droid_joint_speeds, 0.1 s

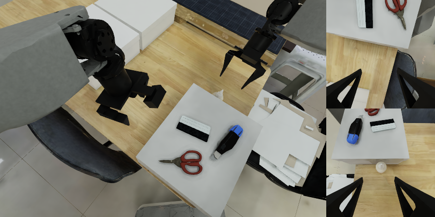R joints -54 -34 70 68 -9 21 91, 575 -117 137, -47 39 -79, 66 75 -2, 76. L joints 43 58 -62 -106 -7 12 78, 471 200 169, -15 -26 -95, -87 48 0, 88. Camera 277 169 578, 42 -10 -90, -8 -99 8

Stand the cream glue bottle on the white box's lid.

[0.00, 0.10, 0.05, -0.21, 0.06, 0.07, -0.04, 0.15, 0.00, 0.00, 0.00, 0.00, 0.00, 0.00, 0.00, 0.02]
